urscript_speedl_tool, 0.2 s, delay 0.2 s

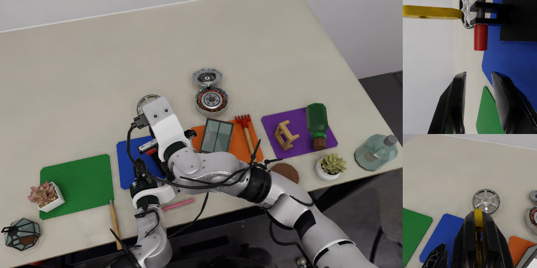R -100 526 316, -49 34 80, 85 -1 53, 8. L -148 657 275, -28 28 92, 15 96 -25, 26. Camera 712, 0 88 48, 100 0 0

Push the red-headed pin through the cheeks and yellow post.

speedl(in_tool([-0.003, 0.000, -0.001, 0.00, 0.01, 0.01]), a=5) # right
rq_move(255) # right
speedl(in_tool([0.017, 0.001, 0.025, -0.01, 0.00, -0.01]), a=5) # left
rq_move(172) # left
